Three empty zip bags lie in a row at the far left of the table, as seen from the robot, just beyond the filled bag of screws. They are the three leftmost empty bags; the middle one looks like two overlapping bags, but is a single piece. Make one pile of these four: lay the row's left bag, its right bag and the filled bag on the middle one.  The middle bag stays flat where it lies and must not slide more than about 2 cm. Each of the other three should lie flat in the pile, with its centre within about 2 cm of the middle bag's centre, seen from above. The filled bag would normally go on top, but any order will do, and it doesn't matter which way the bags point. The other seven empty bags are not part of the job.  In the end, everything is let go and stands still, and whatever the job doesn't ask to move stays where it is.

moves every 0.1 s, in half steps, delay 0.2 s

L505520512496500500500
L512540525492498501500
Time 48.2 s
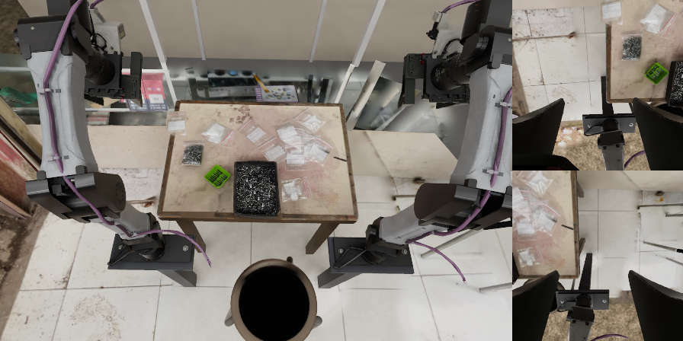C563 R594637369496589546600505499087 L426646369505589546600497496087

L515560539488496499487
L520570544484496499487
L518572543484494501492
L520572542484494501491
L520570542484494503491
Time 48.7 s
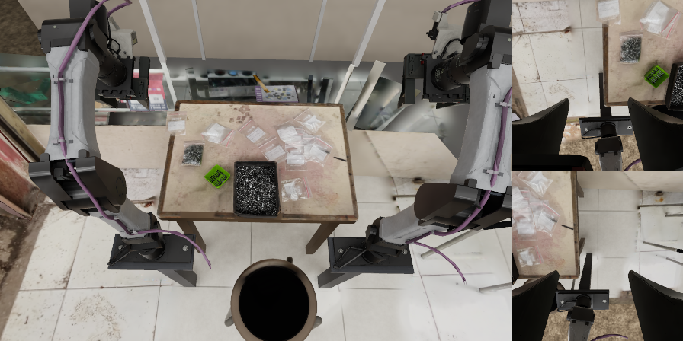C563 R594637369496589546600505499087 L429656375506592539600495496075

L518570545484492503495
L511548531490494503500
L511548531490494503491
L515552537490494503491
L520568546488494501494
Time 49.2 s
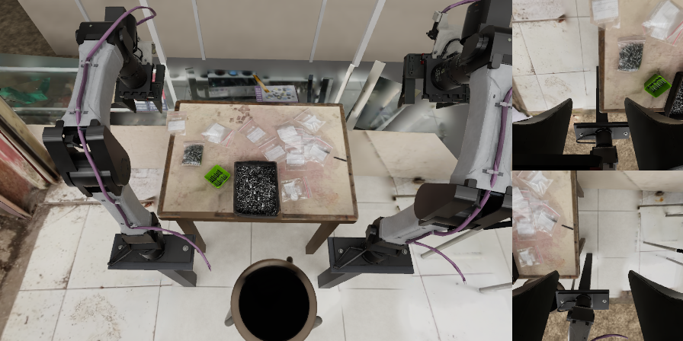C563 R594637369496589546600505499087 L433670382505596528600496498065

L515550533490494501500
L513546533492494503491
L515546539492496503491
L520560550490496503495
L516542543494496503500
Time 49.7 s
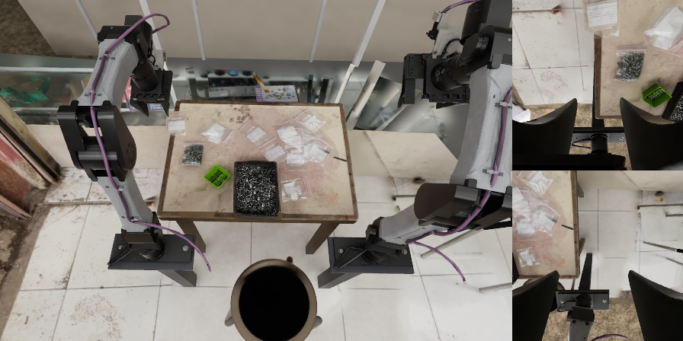C563 R594637369496589546600505499087 L436682387504598519600496500052

L514536545498496502491
L517536555500496502491
L522552562496496502495
L516540545496496502500
L516536541496496502492
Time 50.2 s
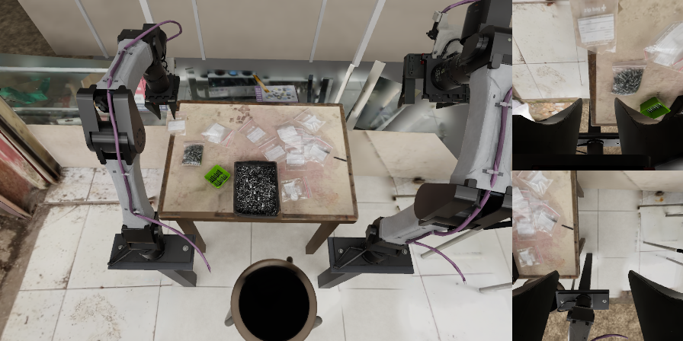C563 R594637369496589546600505499087 L439694394504600509600496502041

L514526545498496502491
L514530545498496502494
L515534535496496502500
L513528529496496502500
L510512527
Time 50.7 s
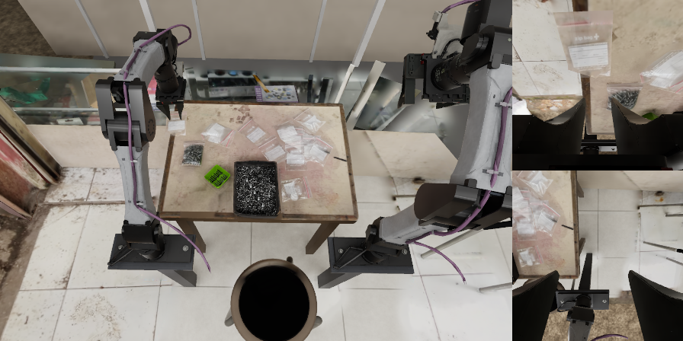C563 R594637369496589546600505499087 L442704400503600502600497503032

L508508525
L508508523502498502500
L508510521
L508512521
L508512519500500502500
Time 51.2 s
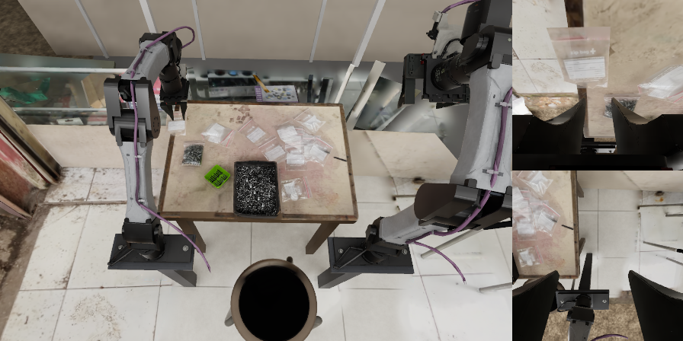C563 R594637369496589546600505499087 L443708403503600499600497505032

L510510521
L508506519
L507502515
L505498514
L505496514
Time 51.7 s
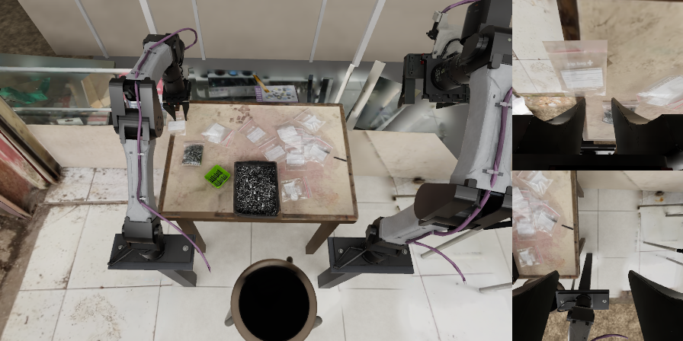C563 R594637369496589546600505499087 L444711405503600498600497505032

L505498512
L503498510
L501500506
hold
hold
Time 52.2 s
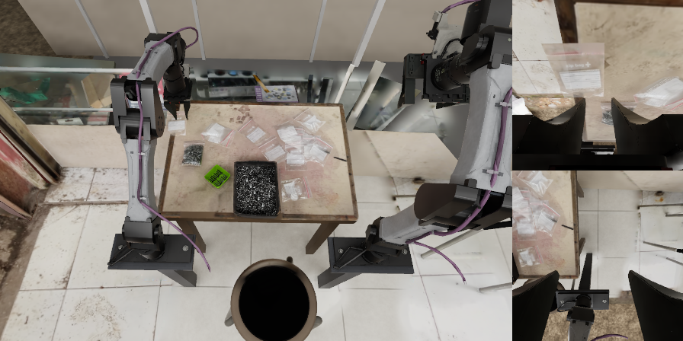C563 R594637369496589546600505499087 L444711406503600499600497505032

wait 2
L497512494498498500500
L497522488
L497536486
L496542482
L497538486
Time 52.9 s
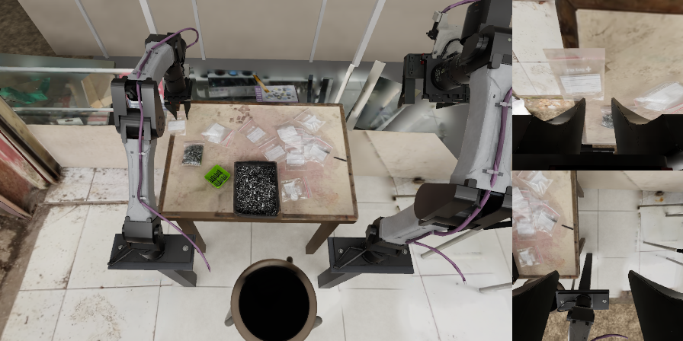C563 R594637369496589546600505499087 L444713406502600500600498505032

L497538488
L497530488
L497524488
L497518488
L497518488
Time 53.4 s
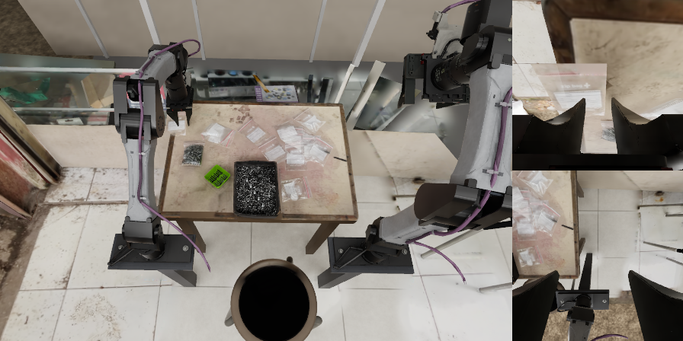C563 R594637369496589546600505499087 L444720406502600500600498505032

L497516488
L497516488
L497516488498498500468
L497516488498498500468
L507516487495498494485
L505516486493500495492
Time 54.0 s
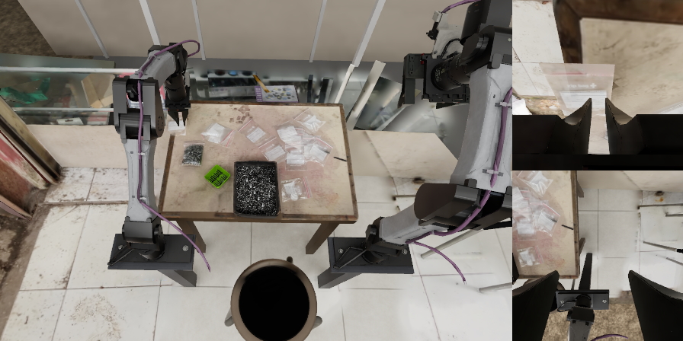C563 R594637369496589546600505499087 L443720406500600501600500506013

L505516486494500497492
L505516486494500497492
L503490486494500497492
L503464488494500497492
L503424494
L505388510
L506388526512500495492
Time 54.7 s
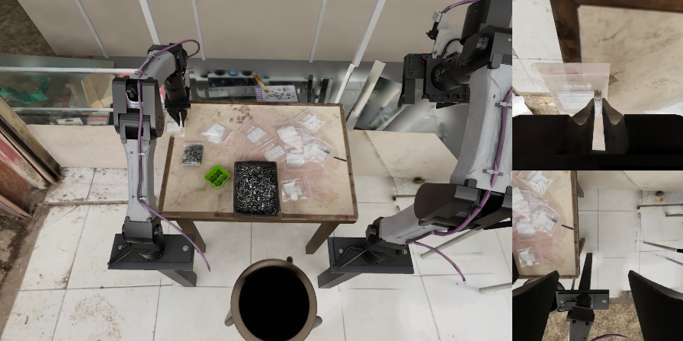C563 R594637369496589546600505499087 L443718403500600496600501506009

L506410524512500495492
L505450514508500495492
L505478510
L504490504
L504490504
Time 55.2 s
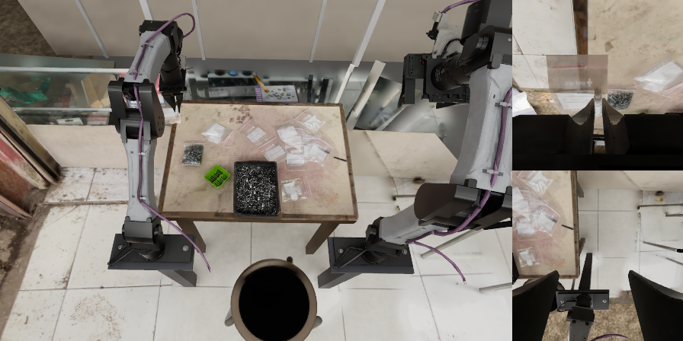C563 R594637369496589546600505499087 L443701405500600499600500507009

L505488506
L505488506
L504490504
L502494502
L500496500
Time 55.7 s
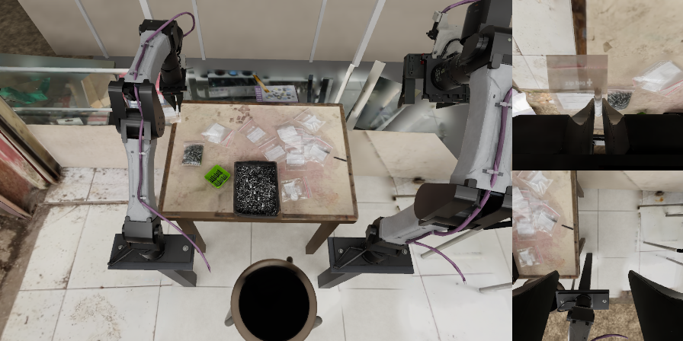C563 R594637369496589546600505499087 L443701405501600499600499507009

L500496502
hold
hold
hold
hold
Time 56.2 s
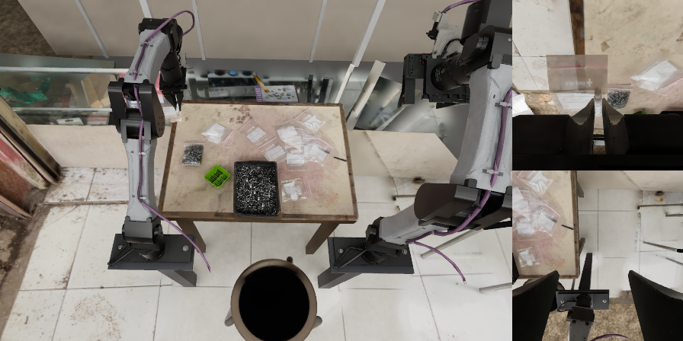C563 R594637369496589546600505499087 L444700406502600500600498507009

L519504482498490500492
L535504469498480500492
L556502449498468500492
L571478444506462501492
L562460454510466501492
L560460457512462501492
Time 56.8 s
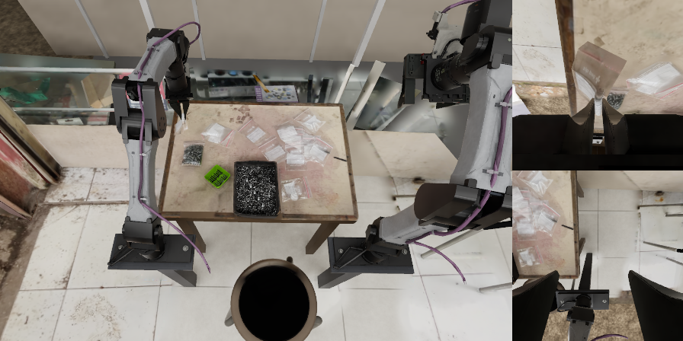C563 R594637369496589546600505499087 L449706400501600494599500515009

L560472453508458499492
L550480453506462499492
L560490471506464499492
L569498488508466499492
L573512504506470499492
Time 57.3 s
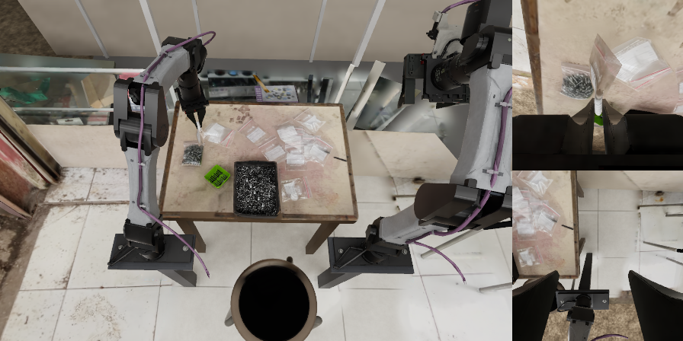C563 R594637369496589546600505499087 L461704392500600496594501534009

L567522512504476500492
L548524518502480500492
L538530521502486502492
L532526521502490502492
L532524521504494500492
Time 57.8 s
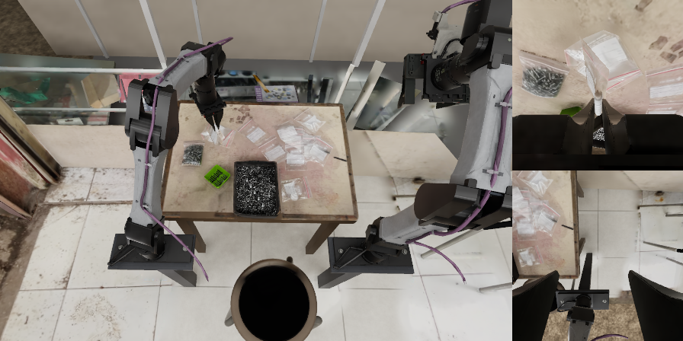C563 R594637369496589546600505499087 L474708393501600498589500546009

L528520518
L521516514
L517514511
L513514509
L511516507
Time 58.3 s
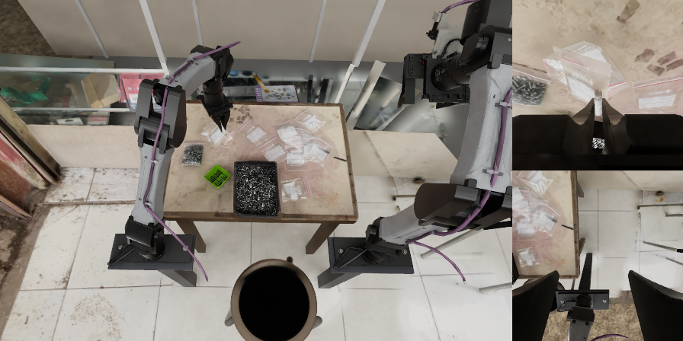C563 R594637369496589546600505499087 L478713396501600498587500549009

L508518505
L508520501
L506514499
L506510495
L504510496
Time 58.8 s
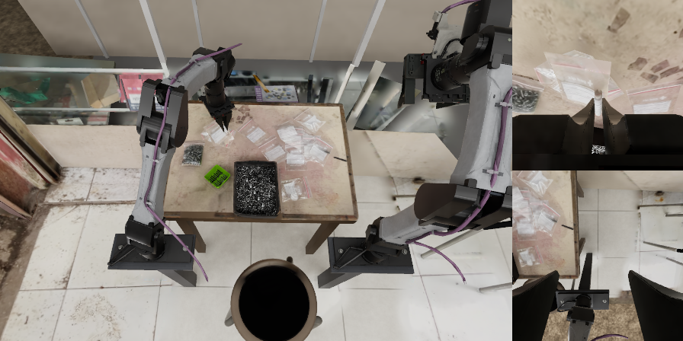C563 R594637369496589546600505499087 L479715397502600500587499549009

L504510496
L504510496
L504508496
L501508494
L499506494
L497506494
L498502496
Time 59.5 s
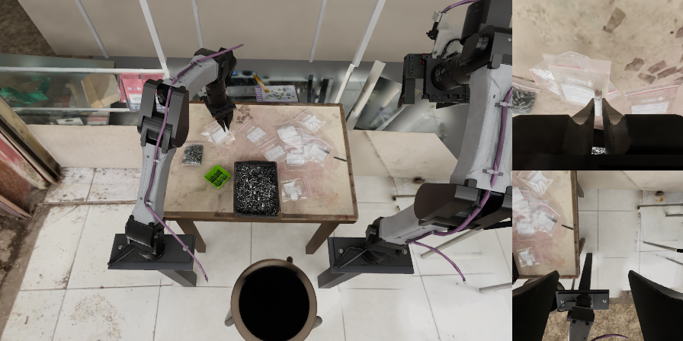C563 R594637369496589546600505499087 L480716397502600500587498549009

hold
hold
hold
hold
L498500500500500502521
L498500500500500502521
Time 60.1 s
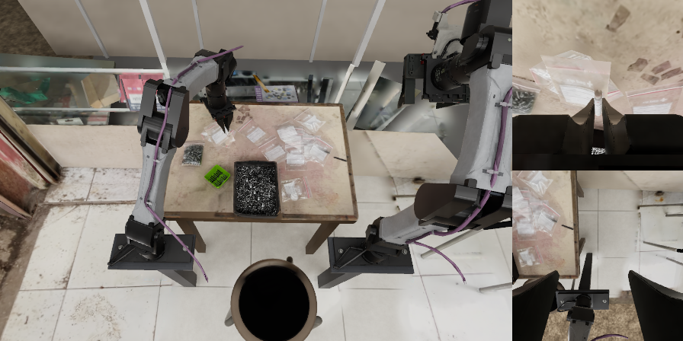C563 R594637369496589546600505499087 L480716397501600499587499550009

L498500500500500502516
hold
hold
hold
L502474500
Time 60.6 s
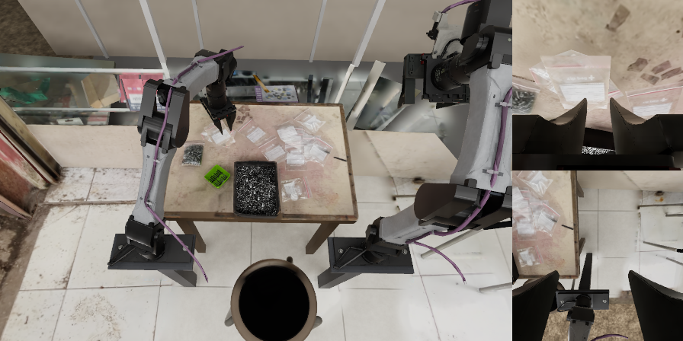C563 R594637369496589546600505499087 L480716397501600500587499549029

L504450500
L531448505504490498500
L557460511510478497500
L570484502508470497500
L570498498504468498500
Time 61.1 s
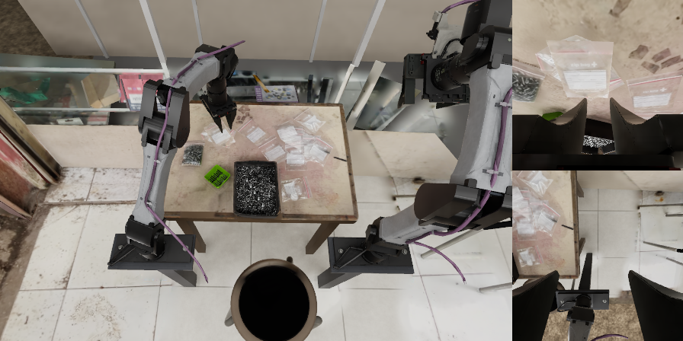C563 R594637369496589546600505499087 L482711395500600498586501551029

L558506501502468498500
L547506506502470498500
L535500509504476498500
L531494509506480497500
L529494510506484497500
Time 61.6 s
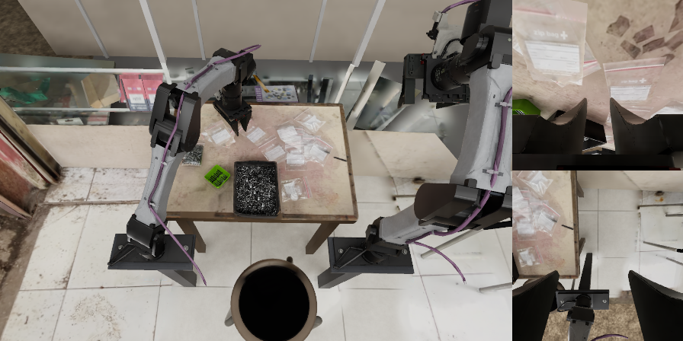C563 R594637369496589546600505499087 L493713393499600498577502564029

L527494510506486497500
L525496512506488495500
L523496512506490495500
L523496512504490496500
L523496510504490498500
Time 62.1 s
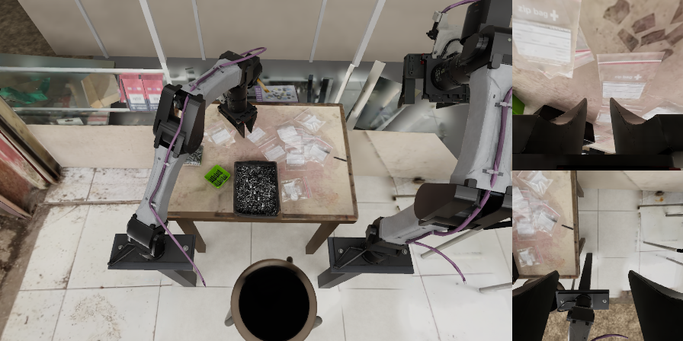C563 R594637369496589546600505499087 L497714392498600498571503570029

L519496510504494498500
L513492511504496496500
L507490511504498496500
L505490512
L505490512
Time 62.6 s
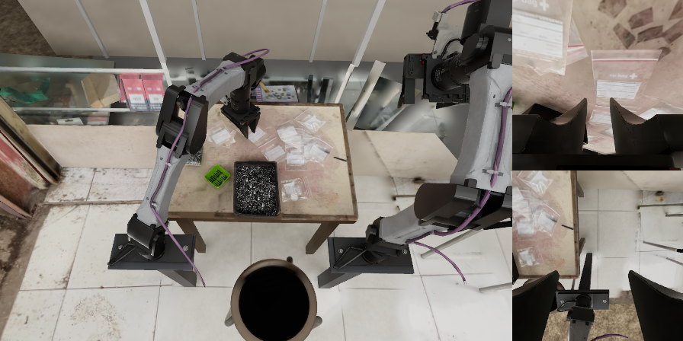C563 R594637369496589546600505499087 L500714392498600498568502573029

L505490512
L505492510
L503494506
L502498502
hold
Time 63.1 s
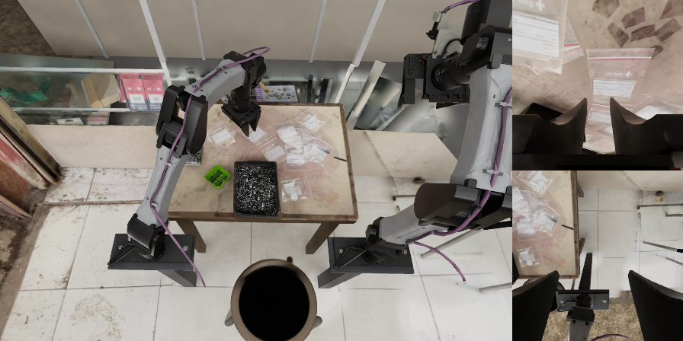C563 R594637369496589546600505499087 L500713394499600500568501573029

hold
L498514498
L494530499
L491542493
L487548485494500503500
L487540487
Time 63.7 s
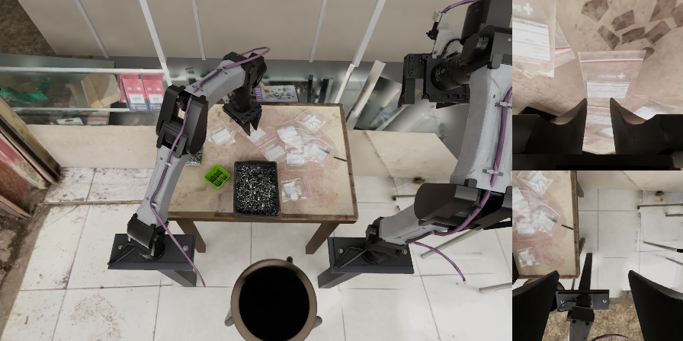C563 R594637369496589546600505499087 L501715395501600502568498573029

L487532487
L487524487494500503500
L489518489
L489518489
L489516489
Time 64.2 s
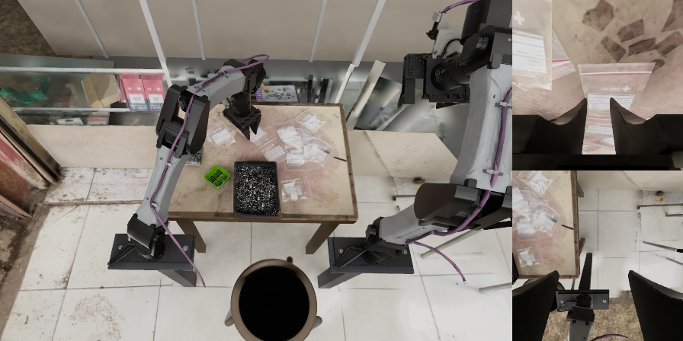C563 R594637369496589546600505499087 L501719395501600502568498573029

L489516489494500503472
L489518489494500503472
L487516489494500505488
L487516489496502504492
L487516489497502506492
L487514489497502506492
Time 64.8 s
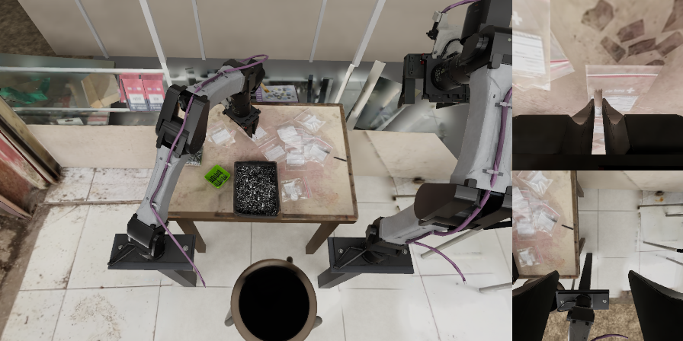C563 R594637369496589546600505499087 L501720395502600502568497574009

L487488491497502506492
L489462491497502506492
L492422497
L504384518510502499492
L513378533518502494492
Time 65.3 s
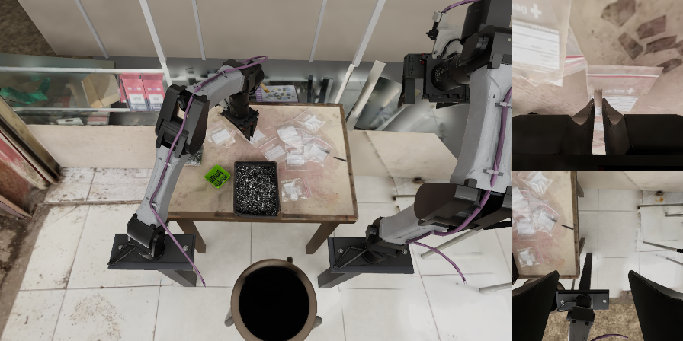C563 R594637369496589546600505499087 L499718391499600495568504574009

L513394531518502494492
L508430525516502497492
L506462522512502497492
L503482514508502499492
L503482512508502499492
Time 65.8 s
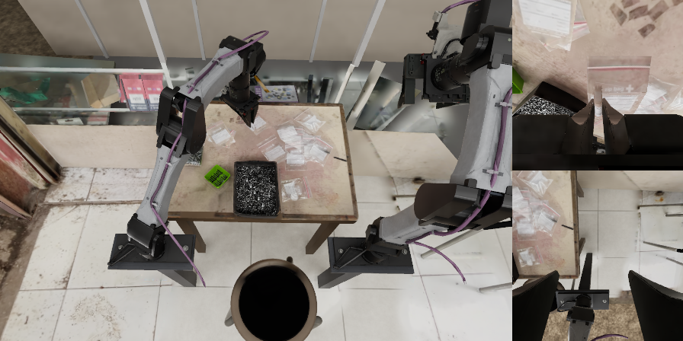C563 R594637369496589546600505499087 L500702393500600498568501574009

L503478514510502499492
L503476514510502497492
L503480510508502497492
L503484506
L500486504
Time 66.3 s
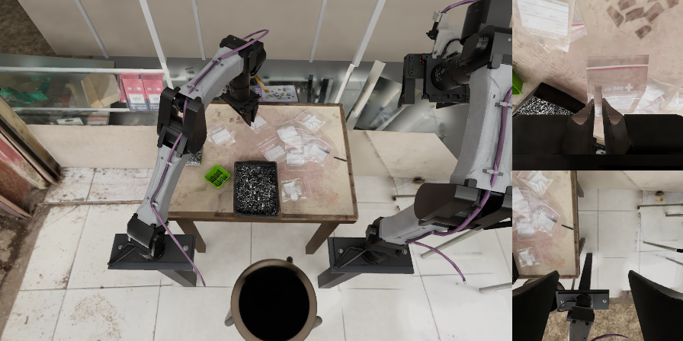C563 R594637369496589546600505499087 L500702394500600499568501574009

L500488504
L500492500
L500492500
L500492500
L500492500
L500492500
L500492500
L500492500
L500492500
L500494500
L500492500
L500494500
hold
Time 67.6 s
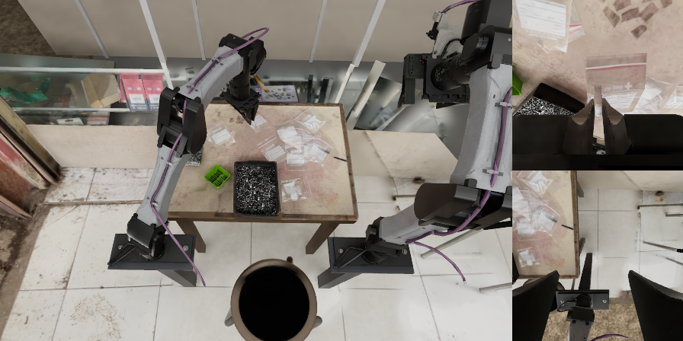C563 R594637369496589546600505499087 L500701394500600501568499573009

hold
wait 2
L484502505500512500492
L467504509500526502492
L451504514500538502492
L443506517500546502492
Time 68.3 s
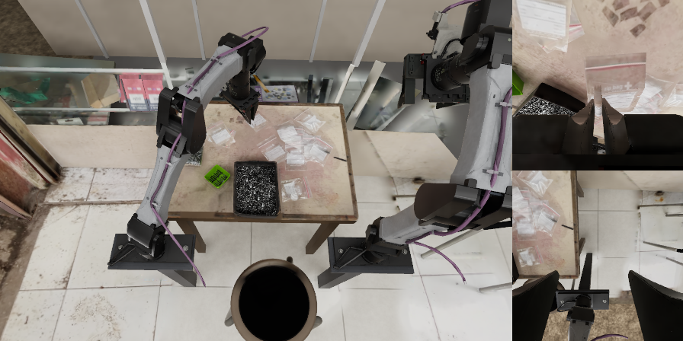C563 R594637369496589546600505499087 L500700395501600501570499571009

L443508515500550502492
L445512511500554502492
L440522501498546502492
L433532492498538502492
L428542478496528502492
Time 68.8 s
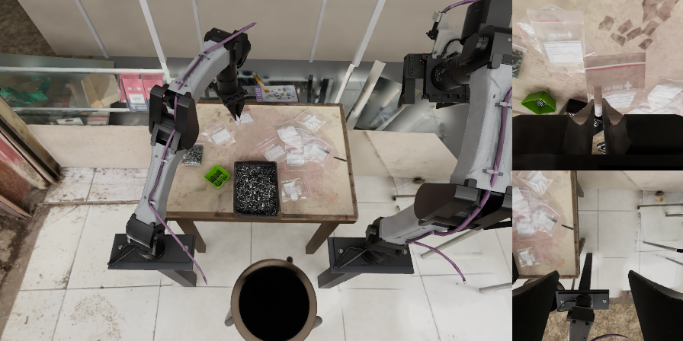C563 R594637369496589546600505499087 L489700398502600501586498551009

L431544472494522503492
L448536474494516503492
L460536477494512503492
L468538481496508502492
L470536481496506502492
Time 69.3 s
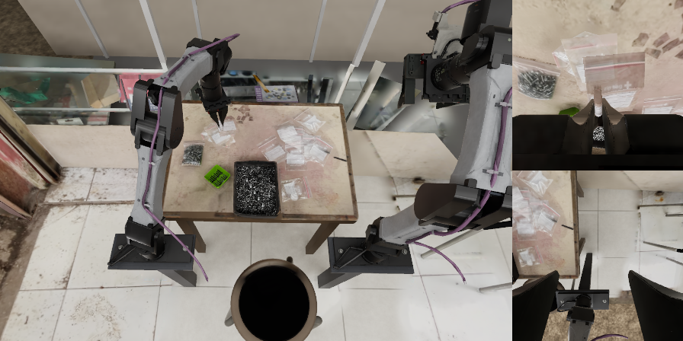C563 R594637369496589546600505499087 L476706395502600501592498539009

L473532484
L477526486
L483526489
L489526491
L491528491
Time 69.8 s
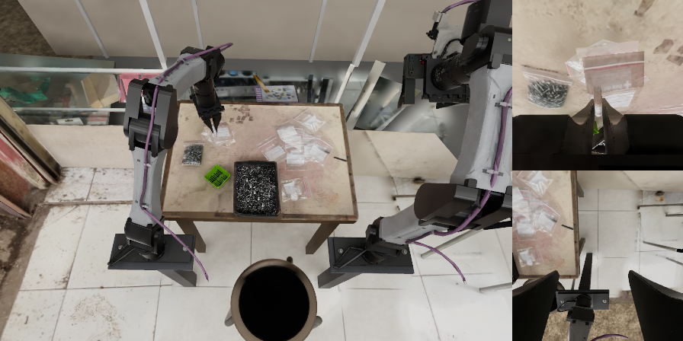C563 R594637369496589546600505499087 L471711393502600500593498537009

L491528491
L491526491
L493520493
L493518493
L495516492
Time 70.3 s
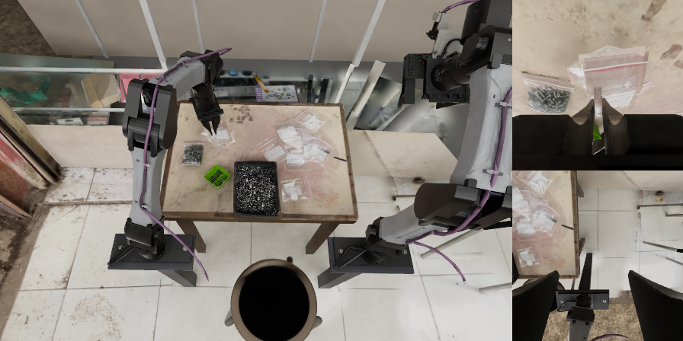C563 R594637369496589546600505499087 L471714392502600500593498536009

L495516492
L495516492
L495514492
L495512492
L496508496
L498506498
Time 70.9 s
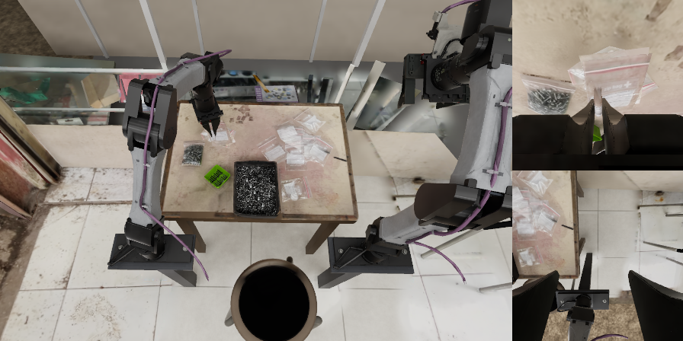C563 R594637369496589546600505499087 L470715392501600500593499536009

hold
hold
hold
L500502500500500500521
L500502500500500500521
L500502498500500500516
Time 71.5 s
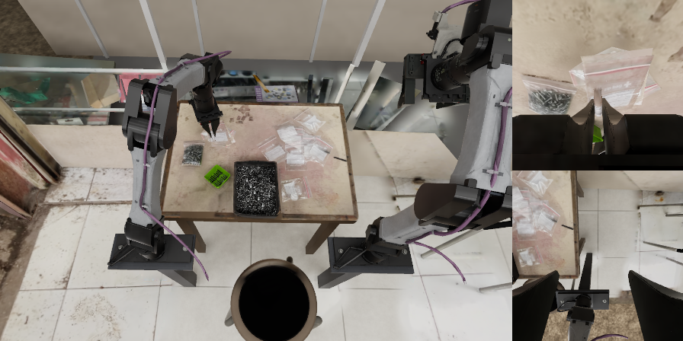C563 R594637369496589546600505499087 L470715391501600499593499536010

hold
hold
hold
L500474500
L498448498
